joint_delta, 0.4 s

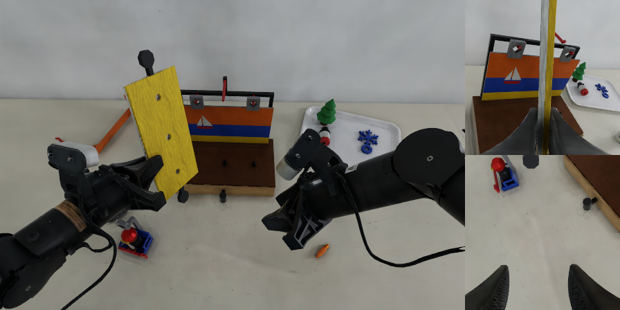R joints 17 87 -61 43 57 -60, 285 -84 209, 11 61 -79, 84 -48 -26, 46. L joints -27 77 -30 7 -26 -23, 346 121 241, 84 -47 -28, -39 -87 30, 8. Camera 91 -20 628, 58 2 -81, 4 -100 0

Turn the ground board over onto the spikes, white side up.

R503502495499500501501 L536501538544442679492
